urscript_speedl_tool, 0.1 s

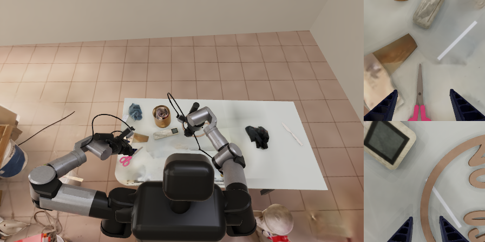R 70 1265 621, -21 97 15, 56 0 83, 32. L -259 1153 484, 41 82 41, 71 0 -70, 65. Camera 1286, 1 87 49, 100 -2 0

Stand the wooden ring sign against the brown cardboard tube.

speedl(in_tool([0.000, 0.000, 0.000, 0.00, 0.00, 0.00]), a=5) # right
rq_move(176) # right
speedl(in_tool([0.000, 0.000, 0.000, 0.00, 0.00, 0.00]), a=5) # left
rq_move(93) # left
